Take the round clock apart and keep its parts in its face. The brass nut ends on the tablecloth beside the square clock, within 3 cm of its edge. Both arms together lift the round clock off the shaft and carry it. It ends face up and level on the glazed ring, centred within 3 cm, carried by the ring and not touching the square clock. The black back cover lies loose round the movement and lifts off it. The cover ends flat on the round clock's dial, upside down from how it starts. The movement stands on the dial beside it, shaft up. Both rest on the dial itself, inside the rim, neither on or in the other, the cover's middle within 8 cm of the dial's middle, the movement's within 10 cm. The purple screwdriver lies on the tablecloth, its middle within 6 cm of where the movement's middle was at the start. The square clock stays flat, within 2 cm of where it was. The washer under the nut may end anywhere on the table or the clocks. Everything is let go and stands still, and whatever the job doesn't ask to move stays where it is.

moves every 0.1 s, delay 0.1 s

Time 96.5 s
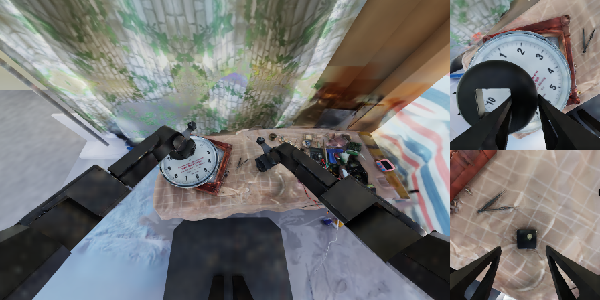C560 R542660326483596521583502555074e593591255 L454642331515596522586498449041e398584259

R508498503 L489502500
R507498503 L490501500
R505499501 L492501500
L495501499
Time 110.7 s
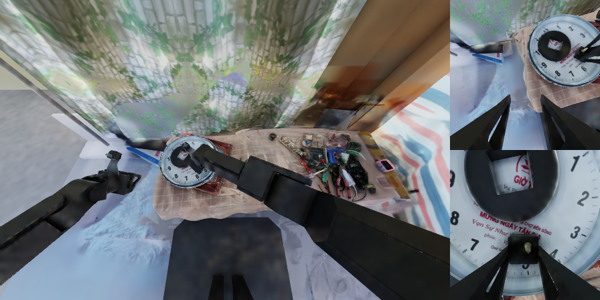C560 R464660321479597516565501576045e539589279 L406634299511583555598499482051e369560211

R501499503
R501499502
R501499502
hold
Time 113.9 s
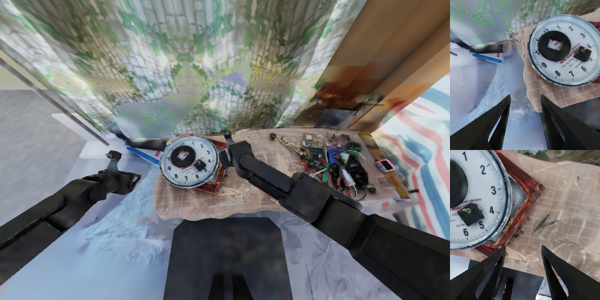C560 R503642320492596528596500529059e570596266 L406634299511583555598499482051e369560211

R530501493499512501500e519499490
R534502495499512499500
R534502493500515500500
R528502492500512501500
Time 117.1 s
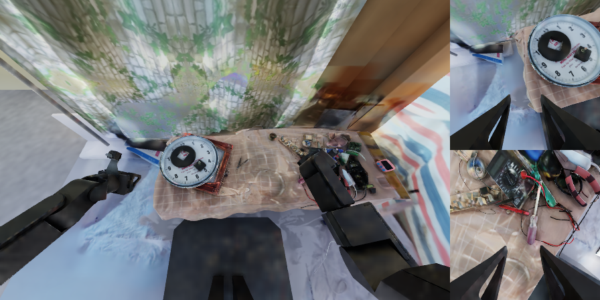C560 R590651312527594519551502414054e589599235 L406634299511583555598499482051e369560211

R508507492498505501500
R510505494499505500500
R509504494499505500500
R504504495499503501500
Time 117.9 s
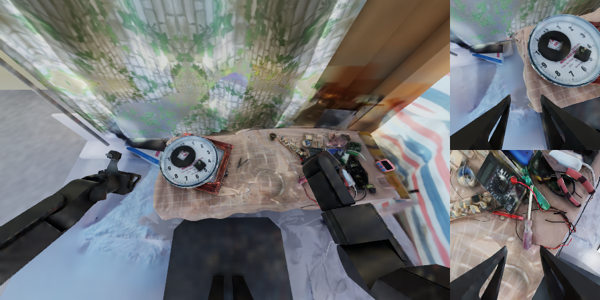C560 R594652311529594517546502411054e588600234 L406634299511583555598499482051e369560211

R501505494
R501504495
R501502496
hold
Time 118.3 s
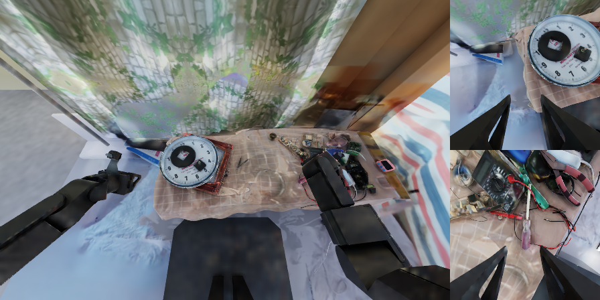C560 R594653310529595515545501411054e587600234 L406634299511583555598499482051e369560211

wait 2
R500512499499502502500
R501523499498504503500
R500520497497504503500
R501516500498504503500
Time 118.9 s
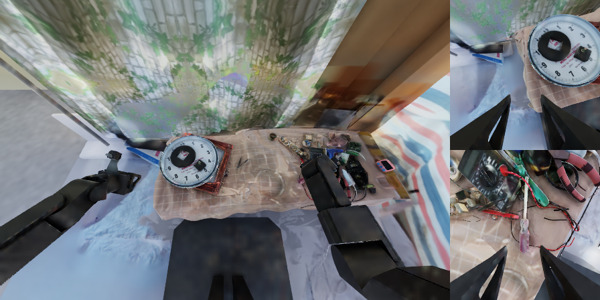C560 R594659308527596512542500409054e584601233 L406634299511583555598499482051e369560211

R504513506500503502500
R503514505499504502500
R500510507
R500507508
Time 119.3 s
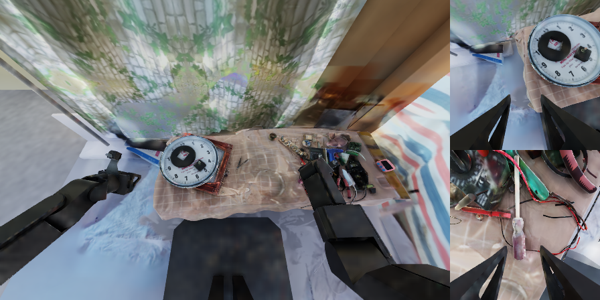C560 R595667306525597509539498408054e581603234 L406634299511583555598499482051e369560211

R501504508
R500501508
R500500509
R500500510
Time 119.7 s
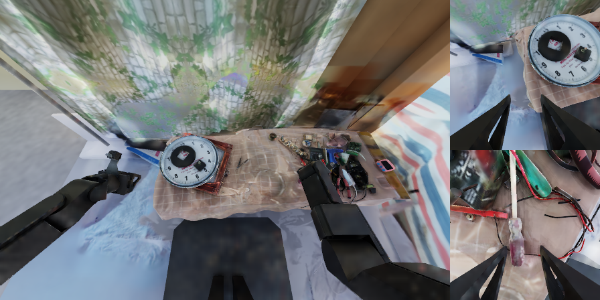C560 R595670306525597508539498408054e579603234 L406634299511583555598499482051e369560211

R500502509
R500503509
R500500509
R500496509
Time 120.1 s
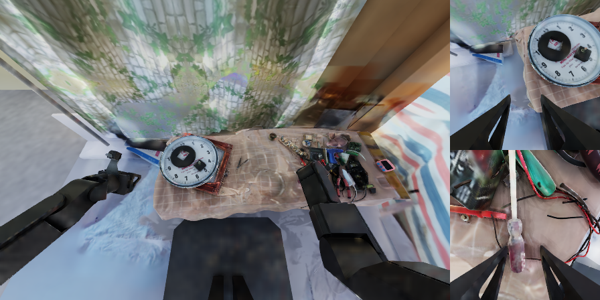C560 R595672306525597508539498408054e578603235 L406634299511583555598499482051e369560211

R500494510
R500494510
R500494510
R500494510
R500495508
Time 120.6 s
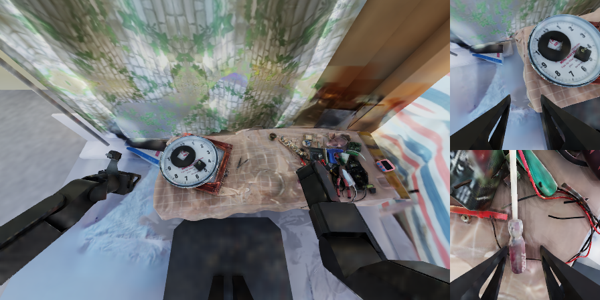C560 R595672307525597509539499408054e578603235 L406634299511583555598499482051e369560211

R500497503
hold
hold
R500499500500500500460
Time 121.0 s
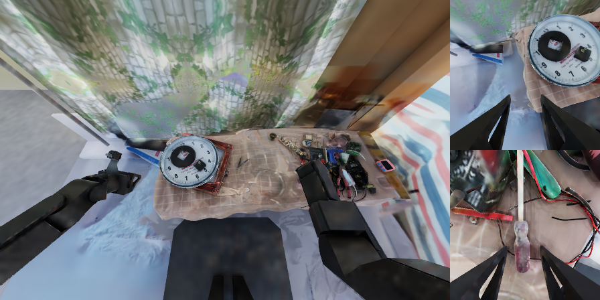C560 R595671308524597510538499408054e578603236 L406634299511583555598499482051e369560211

R500499501500500500460
R500499501500500500469
R500499500500500500490
R500499501500500500492
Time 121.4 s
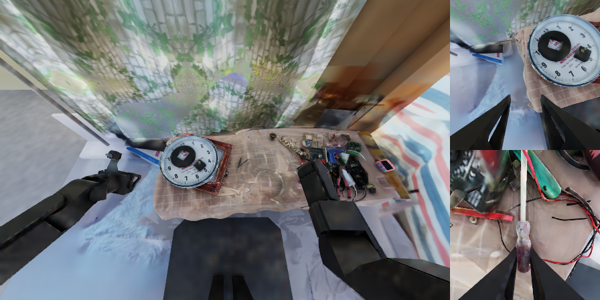C560 R595671308524597510538499408019e578603236 L406634299511583555598499482051e369560211

R500499501500500500492
R500499500500500500491
R495497498
R489495495
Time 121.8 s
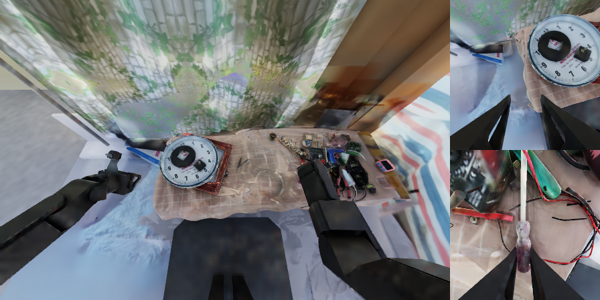C560 R595671308524597509538499408019e578603236 L406634299511583555598499482051e369560211

R484494494
R481493493
R485486489
R490477489
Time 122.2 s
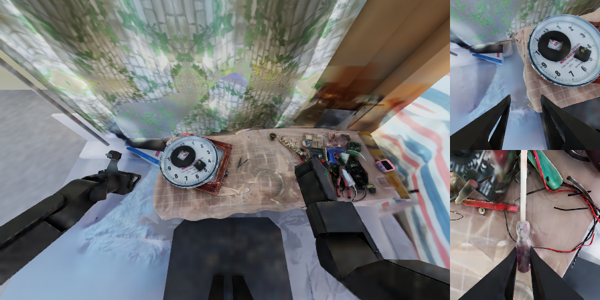C560 R589668307523597508536500407019e577604235 L406634299511583555598499482051e369560211

R494467495501498498490
R499463497502498497490
R504476497502498497490
R504491496501497498490
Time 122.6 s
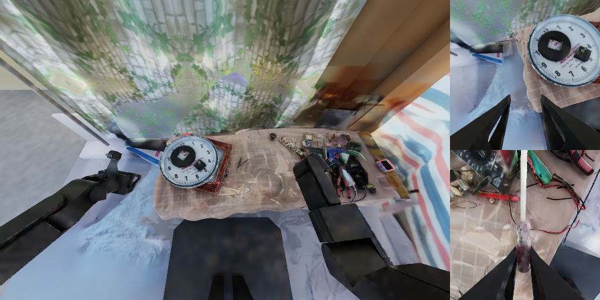C560 R586657307522597510537501407019e580603234 L406634299511583555598499482051e369560211

R502501493
R503502492e498501493
R504501493e498501494
R503502492
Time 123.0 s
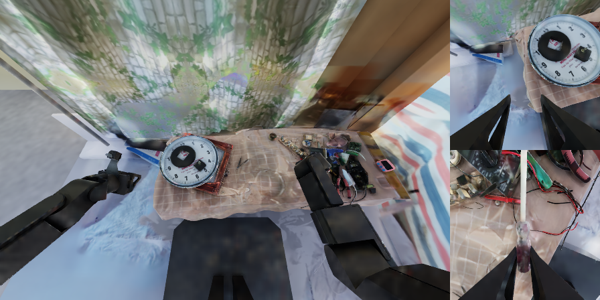C560 R587656307524596511539501408019e581603234 L406634299511583555598499482051e369560211

R501501494
R499500498
hold
hold
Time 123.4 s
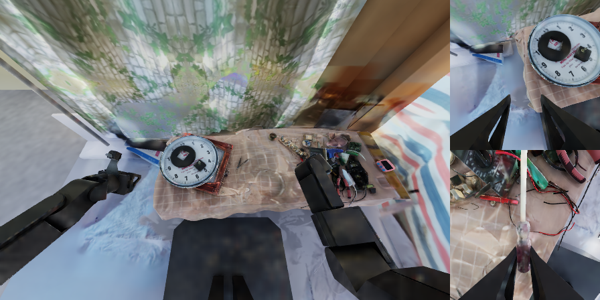C560 R587656305524597510539500408019e581603233 L406634299511583555598499482051e369560211

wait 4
R485500503499495501490
R470501507499489501490
R464501510499487501490
R460500511499487502490
R462499512499486501490e486503509
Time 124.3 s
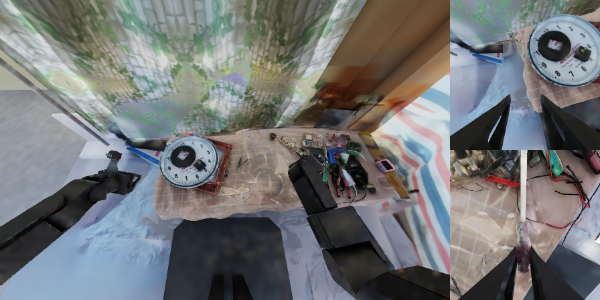C560 R578658306521597510549498413019e579603233 L406634299511583555598499482051e369560211

R465498514500487501490e485503510
R461499515500488503490
R462499515500486502490
R466499515500488501490
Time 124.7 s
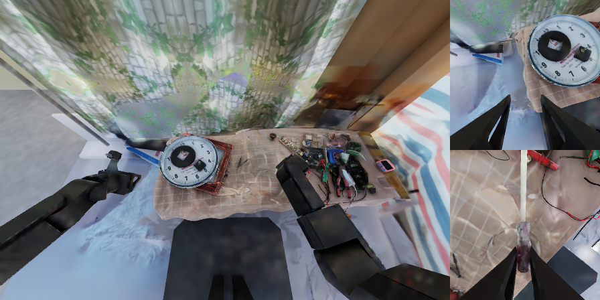C560 R564658309517598512564499423019e575604235 L406634299511583555598499482051e369560211

R464500513499488501490
R462500514499486501490
R465499514499487501490
R466501514499487501490
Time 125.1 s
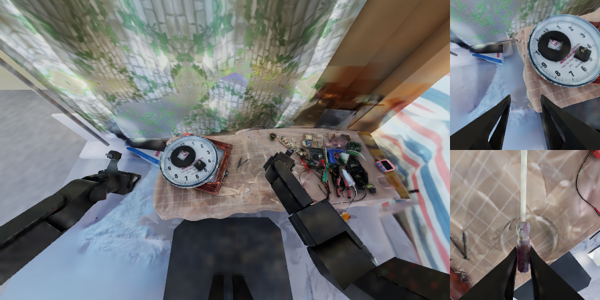C560 R550659311511598513576500436019e571605240 L406634299511583555598499482051e369560211

R468503514499486500490
R475503511499489500490
R485509509498495501490
R493514507497499502490
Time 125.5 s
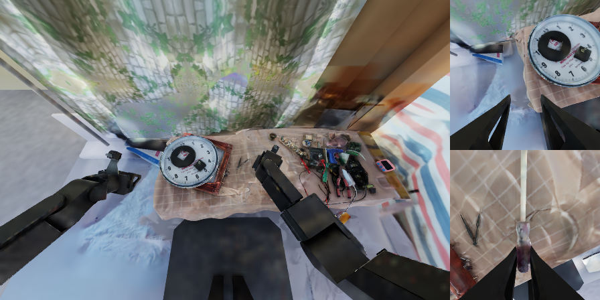C560 R540661314508599513586500448019e568605244 L406634299511583555598499482051e369560211

R496516506496500501490
R499509507
R500506507499501500490
R500505508
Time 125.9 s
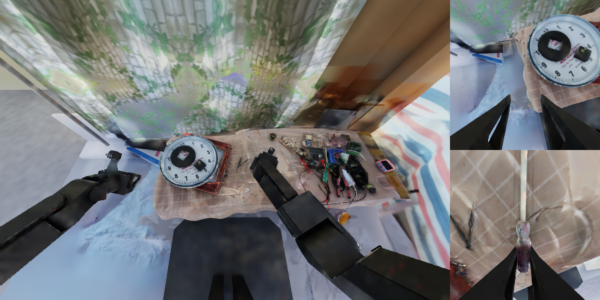C560 R538667314506599509586499449019e565605246 L406634299511583555598499482051e369560211

R500505507499500501490
R500504507
R501504508
R500504508
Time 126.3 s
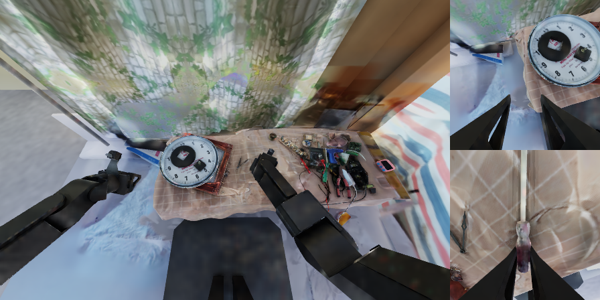C560 R538670314505600507586499449019e564605246 L406634299511583555598499482051e369560211

R499504507
R499500507
R500498507
R500498506
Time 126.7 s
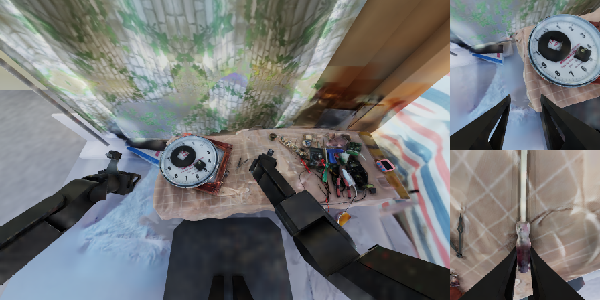C560 R538672314505600508586499449019e564605247 L406634299511583555598499482051e369560211

R500498506
R500498506
R500498506
R500498505
R500499502
R499499502
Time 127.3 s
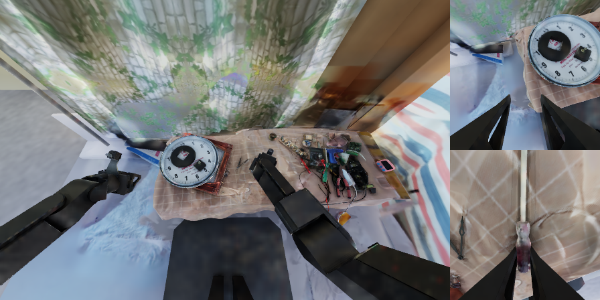C560 R538672315505600507586499449019e564605247 L406634299511583555598499482051e369560211

R499498501
R499498501
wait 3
R500499501500500500522
R500499501500500500522
R500499501500500500517
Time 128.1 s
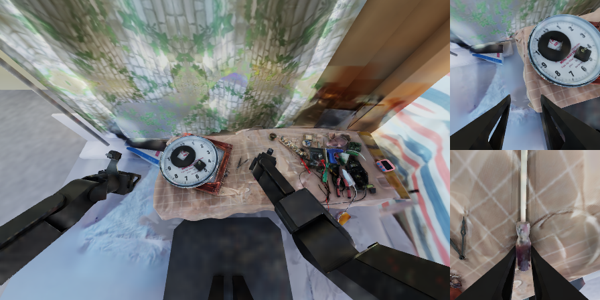C560 R538672316505600508586499449037e563605248 L406634299511583555598499482051e369560211

hold
hold
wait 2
R500485499
R500470498
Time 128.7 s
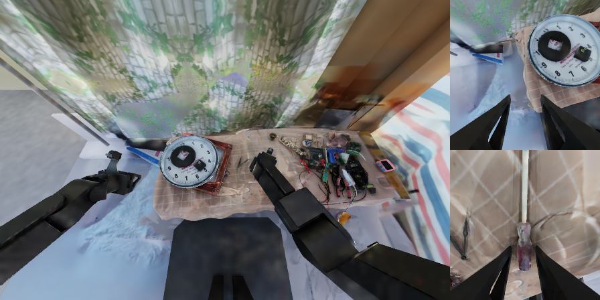C560 R537671315504600504585499448039e564604248 L406634299511583555598499482051e369560211

R505460503505497498500
R513462500507496497500
R524467494511493495500
R527472487513489494500
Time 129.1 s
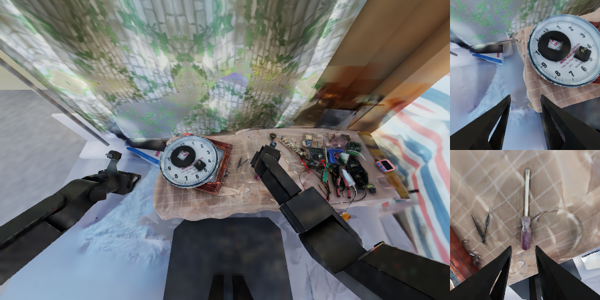C560 R538657317505599512587501450039e569603247 L406634299511583555598499482051e369560211

R529476479513487494500
R529474482514488494500
R529471484514488494500
R528470484514488493500e541484469
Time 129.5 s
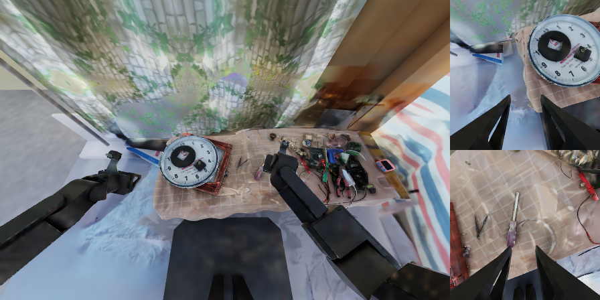C560 R549647313509594531594503465039e583601236 L406634299511583555598499482051e369560211

R519481487508493496500
R507493490502496498500
R497500495
R496502494
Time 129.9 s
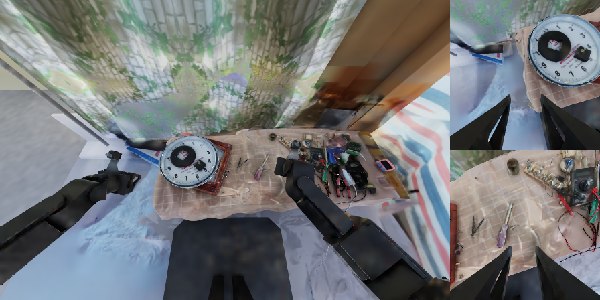C560 R557641311512590542596500472039e592598230 L406634299511583555598499482051e369560211

R496502494
R496502494
R497501495
R499500497
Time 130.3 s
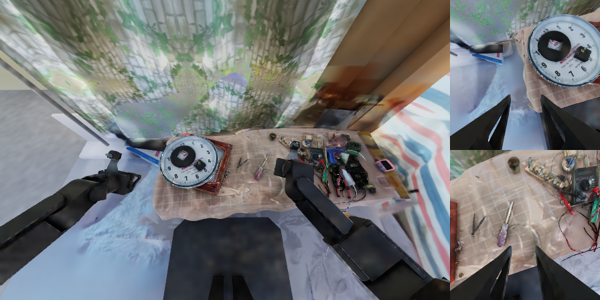C560 R556641310512590542596500473039e592598230 L406634299511583555598499482051e369560211

hold
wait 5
R491502494499493500500
R482505489498485499500
R478508484496482499500
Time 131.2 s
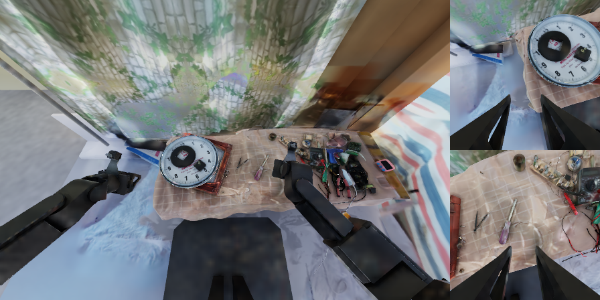C560 R550642308506591542599501484039e593598229 L406634299511583555598499482051e369560211

R483507485497482498500
R485506487497483498500
R483507486497483498500
R482507487497482498500
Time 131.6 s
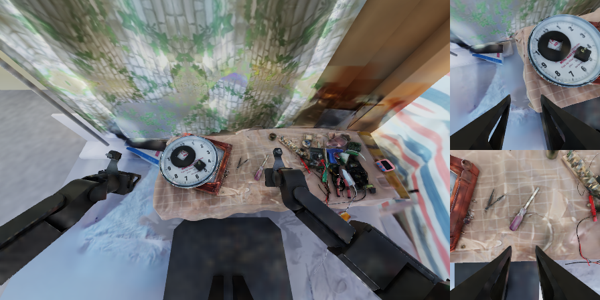C560 R541646301498592538600499509039e595596230 L406634299511583555598499482051e369560211

R483506488497482498500
R484505490498482498500
R484504493499483498500
R484503496499483498505
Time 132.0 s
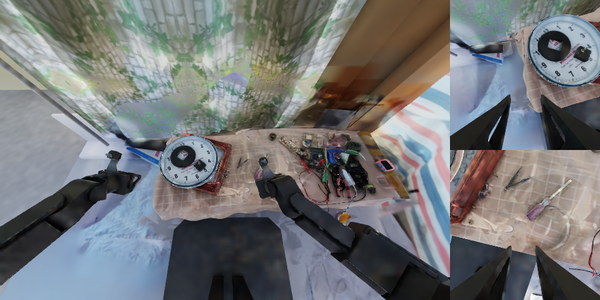C560 R533649294490594532594499533039e597595231 L406634299511583555598499482051e369560211

R484504496499482498505
R486506496498483497500
R487508495498483497500
R485507495498483497500
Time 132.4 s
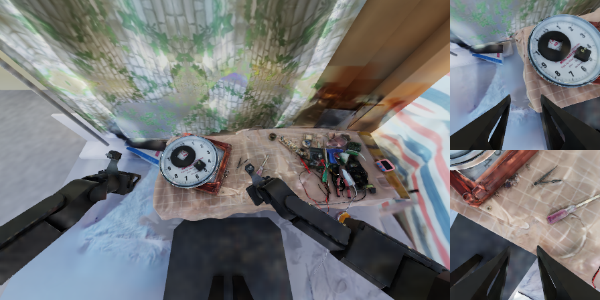C560 R522651288482595524580500559043e596595236 L406634299511583555598499482051e369560211

R485507495498483497500e495499515
R483508497498483497500e492501516
R482508499498484498500
R475509504500483498500
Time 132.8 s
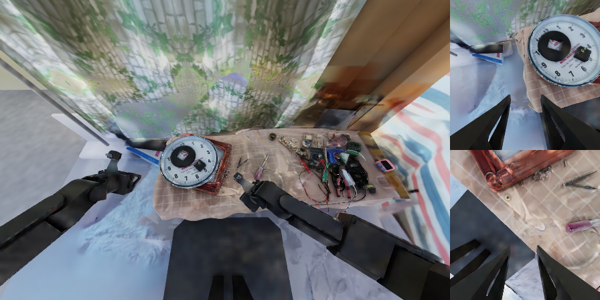C560 R517654283479597516565501576043e595595241 L406634299511583555598499482051e369560211

R475510509500484497500
R475513512500486497505
R479511515501488497505
R484511515500491497500
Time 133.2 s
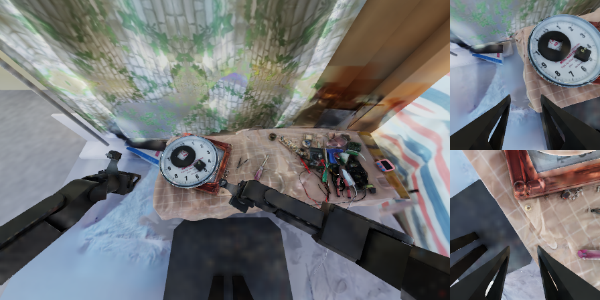C560 R504659283478597508544502590048e587596250 L406634299511583555598499482051e369560211

R494506513501496497500
R495504513501497498500
R494504511501495498500
R492504514501496498500
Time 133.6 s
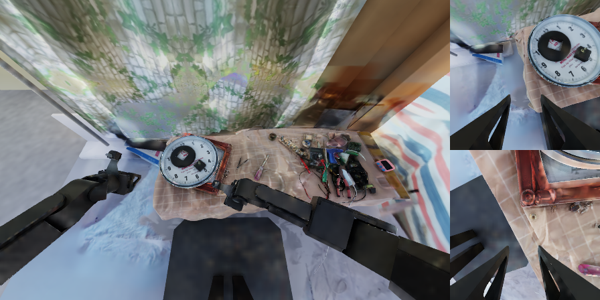C560 R501662283480598506536502593048e583597254 L406634299511583555598499482051e369560211

R491502514501497499500
R494502512502497499500
R496503512501497498500
R496503512501497498500
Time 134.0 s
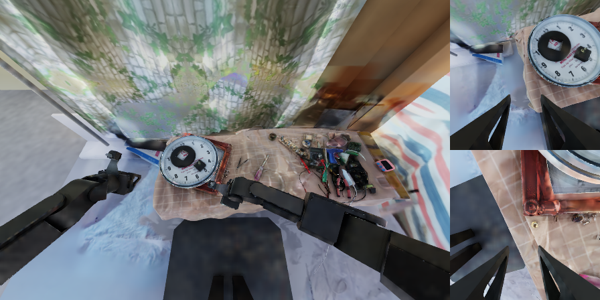C560 R498663284480598505532502595048e579597257 L406634299511583555598499482051e369560211

R494502514502497499500
R497500511
R501499510
R502498510
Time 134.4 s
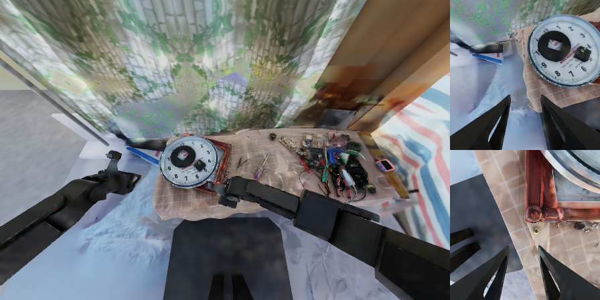C560 R496664285480598504528502596048e577597259 L406634299511583555598499482051e369560211

R502498510
R502498510
R501498508
R501499505
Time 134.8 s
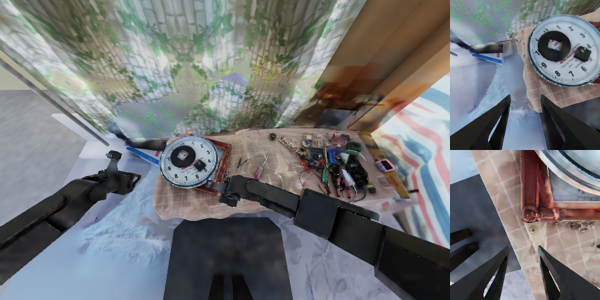C560 R496664287481598505529501596048e577596260 L406634299511583555598499482051e369560211

R500499502
hold
R499499501
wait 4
R496505501500501500509
R493509501500501499509
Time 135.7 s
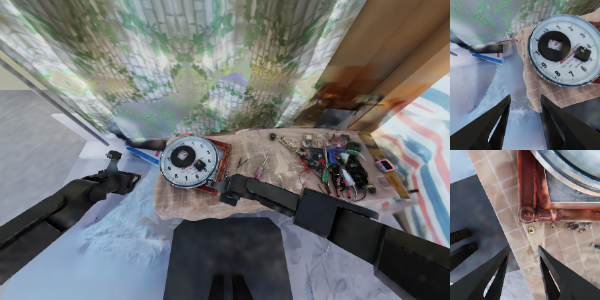C560 R496665288481598505529500596050e577596260 L406634299511583555598499482051e369560211

R491511500499500499505
R494507499
R499507500
R501508499
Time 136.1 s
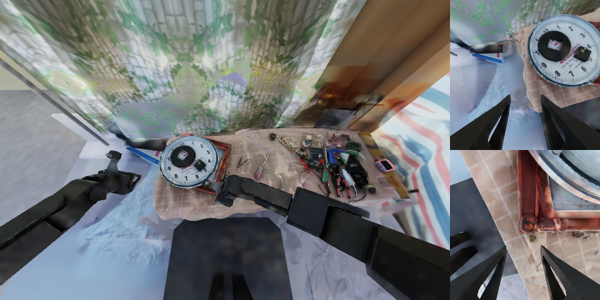C560 R493668288481598505529501596056e573597261 L406634299511583555598499482051e369560211

R500509498
R499508498
R500508498
R500507498
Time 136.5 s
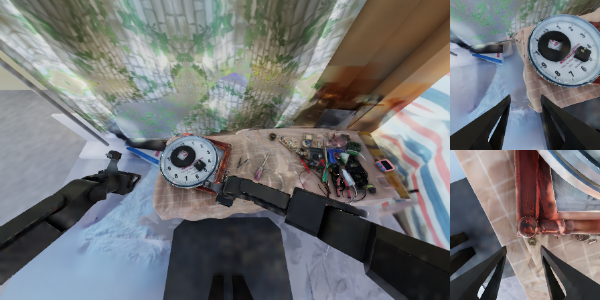C560 R493671288481598505529500596056e572598261 L406634299511583555598499482051e369560211

R501504498
R500501498
R500500498
R500500498
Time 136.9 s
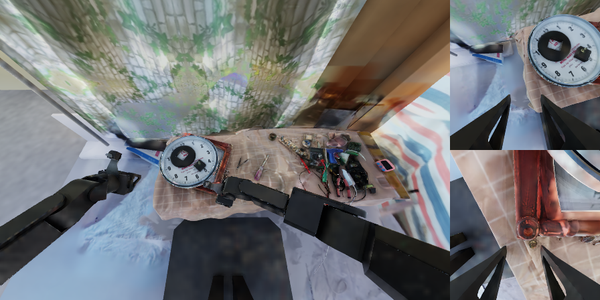C560 R493672288481598505529500596056e571598261 L406634299511583555598499482051e369560211

R500499498
R499499498
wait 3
R499500499
R500502499498500501500
R499503499497500501500
R501504501497500501500
R501501503
R502502503
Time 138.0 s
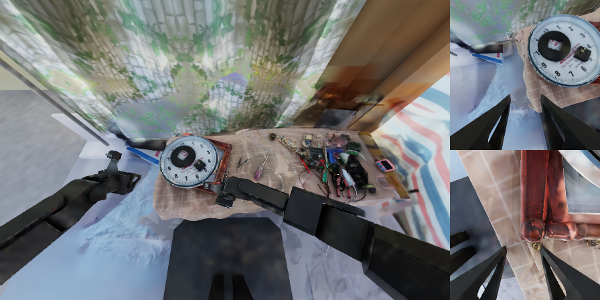C560 R492673287480598502527503596056e571598262 L406634299511583555598499482051e369560211

R503502503
R503502503
R503502503
R503502502
R502502502
R503502502
R503502502
R503502502
R503502502
R503502502
R503502502
R502501501
R502500500
R501499499
R500498498
R500498498
R500498498
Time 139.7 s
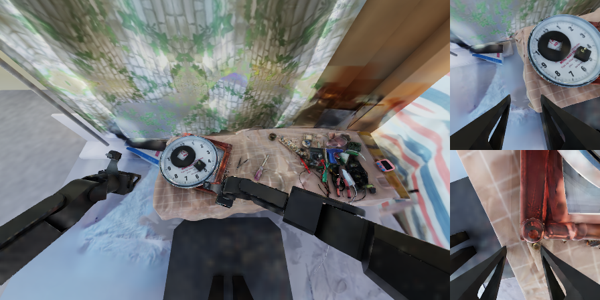C560 R492673287480598502527503596056e571598262 L406634299511583555598499482051e369560211

R500499498500501500460
R500499498500501500460
R500499499500500500473
R499498499500500500494
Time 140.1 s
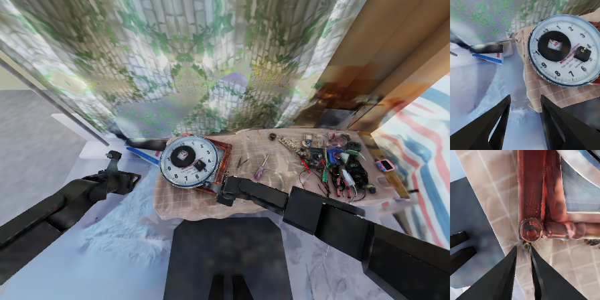C560 R493673288480598503528503596012e571598262 L406634299511583555598499482051e369560211

hold
hold
hold
hold
